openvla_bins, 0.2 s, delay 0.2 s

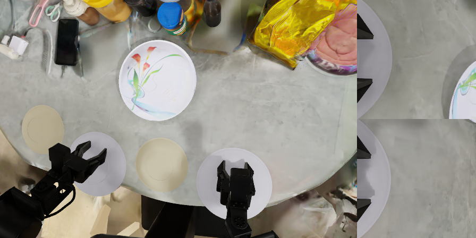R 170 143 660, 19 -54 82, 98 6 -19, 57. L -281 102 748, 35 -50 79, 91 37 -17, 57. Camera 712, -19 3 -98

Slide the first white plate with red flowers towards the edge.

126 133 121 136 121 135 133 125 132 117 129 142 111 135
